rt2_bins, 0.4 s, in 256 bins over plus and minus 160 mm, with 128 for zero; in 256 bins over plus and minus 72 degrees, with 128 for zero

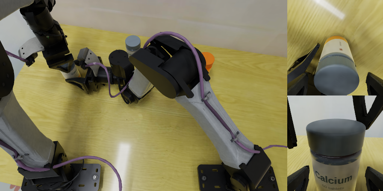R 327 252 40, 14 99 -3, 99 -14 -1, 68. L 328 263 99, 0 -1 -100, 90 43 -1, 69. Camera -53 13 600, 46 1 -89, 1 -100 0

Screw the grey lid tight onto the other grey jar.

0 128 128 127 127 129 128 194 128 129 128 128 128 128 128
